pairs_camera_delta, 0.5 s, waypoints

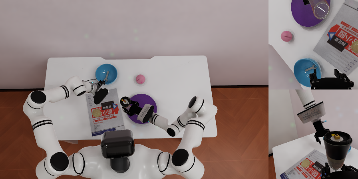R -45 93 1250, -75 -31 58, 54 -79 28, 35. L -211 -14 1324, 15 -1 99, -66 74 11, 61. Camera 1392, 1 -32 -95

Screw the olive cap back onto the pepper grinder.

R: position x=+0 y=+0 z=+0 grip=-35 | L: position x=-16 y=+51 z=-15 rotation rx=-8.8 ry=+4.2 rz=-19.4 grip=+1
